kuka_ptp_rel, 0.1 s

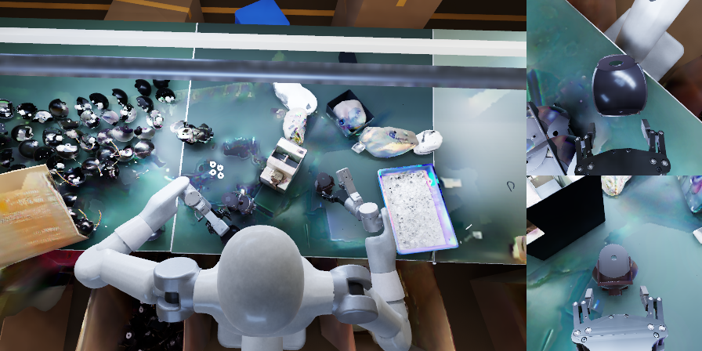R joints -27 38 13 -123 17 54 29, 363 -277 114, 56 29 -78, 46 -89 1, 71. L joints -28 62 58 -108 3 -9 -75, 215 177 65, -32 -39 -86, -74 67 -3, 71. Camera 62 5 1277, 29 1 -96, 3 -100 0

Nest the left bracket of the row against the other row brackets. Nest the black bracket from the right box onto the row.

R: PTP_REL {A1 1.36, A2 -0.35, A3 -1.72, A4 1.37, A5 -0.52, A6 -0.52, A7 -0.60}
L: PTP_REL {A1 -1.42, A2 -0.35, A3 3.40, A4 0.46, A5 0.35, A6 0.23, A7 2.21}
